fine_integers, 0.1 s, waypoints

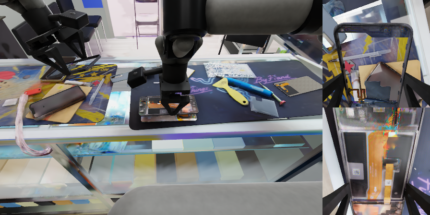R 379 26 39, 1 0 -100, 100 3 1, 68. L 454 289 121, -10 -33 -94, -96 27 1, 75. Base. Camera 65 62 356, 68 -1 -73, -2 -100 0
37948,2561,3922,21833,22585,109,6802,45399,28909,12090,17202,-22618,3006,7474,0,0,0

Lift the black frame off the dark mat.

37865,2492,3351,21698,22707,154,6193,45477,28875,12104,17330,-22600,3012,6909,0,0,0
